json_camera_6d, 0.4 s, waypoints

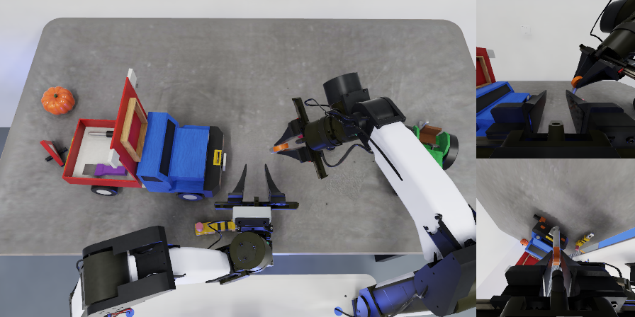R 89 -23 715, -65 22 73, 31 95 -1, 13. L 37 24 703, 1 -93 37, 100 0 -1, 38. Camera 835, 1 -41 -91
{"right": {"position": [0.089, -0.023, 0.715], "rotation": [0.692, -0.218, 0.688, 0.310, 0.951, -0.011], "gripper": 0.013}, "left": {"position": [0.037, 0.024, 0.703], "rotation": [-0.010, -0.371, -0.929, 1.000, 0.003, -0.012], "gripper": 0.038}}

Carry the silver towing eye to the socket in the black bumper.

{"right": {"position": [0.095, -0.010, 0.734], "rotation": [0.550, -0.509, 0.662, 0.463, 0.846, 0.266], "gripper": 0.000}, "left": {"position": [0.014, 0.034, 0.688], "rotation": [-0.068, -0.441, -0.895, 0.996, -0.083, -0.035], "gripper": 0.039}}
